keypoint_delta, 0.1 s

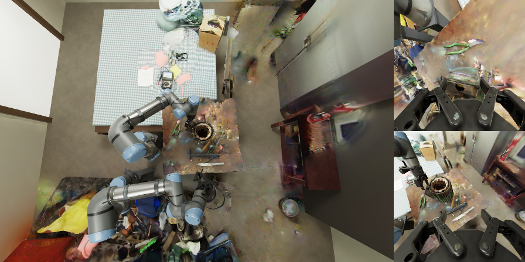R 76 967 -124, 30 78 54, 88 0 -48, 87. L -65 1229 255, -17 93 -33, 41 37 83, 84. Camera 1391, 0 99 15, 100 0 0

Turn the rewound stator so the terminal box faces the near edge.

R500500500496500502504500498 L496501497497497494503499501
